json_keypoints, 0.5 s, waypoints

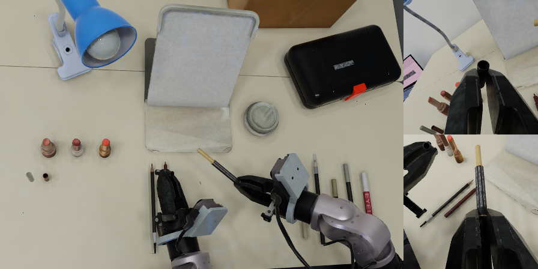R 292 -45 125, 41 75 -52, 78 -59 -22, 9. L 300 85 129, 97 22 -7, 13 -78 -61, 9. Camera 142 206 874, 29 -23 -93, -2 -97 23
{"right": {"points": [242.0, -135.0, 187.2, 280.5, -37.1, 127.7, 302.7, -53.9, 121.4]}, "left": {"points": [182.9, 59.0, 137.2, 301.6, 74.1, 119.9, 297.8, 96.6, 137.3]}}

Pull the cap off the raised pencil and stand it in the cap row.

{"right": {"points": [239.1, -136.7, 142.4, 290.6, -31.1, 116.1, 301.5, -41.5, 103.0]}, "left": {"points": [202.0, 183.3, 129.6, 310.9, 201.5, 81.4, 306.3, 220.9, 82.4]}}
